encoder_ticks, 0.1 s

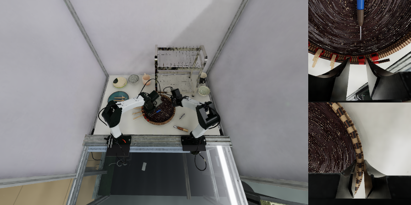R joints 25 94 51 -16 8 11, 327 -171 46, 52 10 -85, 21 -98 2, 14. L joints -48 101 74 -52 2 8, 223 65 88, 11 -17 -98, -82 -57 1, 33. Camera -190 -4 979, 50 2 -87, 1 -100 -2
2333,3119,2626,1871,2137,2170,14,1507,3203,2893,1458,2068,2136,33

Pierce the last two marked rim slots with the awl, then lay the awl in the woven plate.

2333,3124,2633,1853,2144,2165,0,1482,3255,2962,1516,2070,2093,36
